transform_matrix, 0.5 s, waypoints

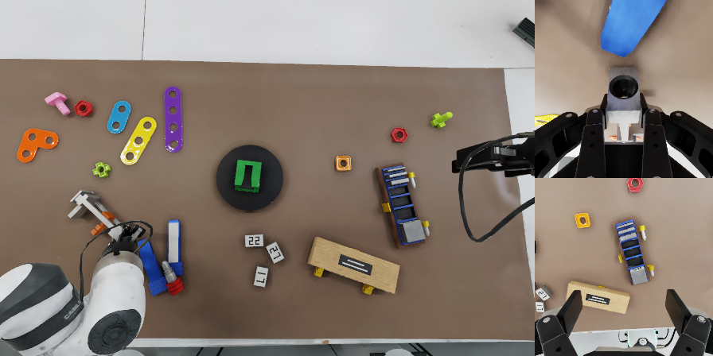R 544 -358 333, 0 1 -100, -8 -100 -1, 88. L 423 374 51, 38 43 -82, -75 66 0, 34. Camera 459 9 765, 16 -2 -99, 0 -100 2
right matrix: 0.997 -0.082 -0.003 0.544 -0.082 -0.997 0.008 -0.358 -0.003 -0.007 -1.000 0.333; gripper: 0.088
left matrix: -0.544 -0.748 0.381 0.423 -0.612 0.664 0.430 0.374 -0.574 0.001 -0.819 0.051; gripper: 0.034

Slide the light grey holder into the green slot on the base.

left matrix: -0.533 -0.748 0.395 0.452 -0.600 0.663 0.448 0.408 -0.597 0.002 -0.802 0.122; gripper: 0.000
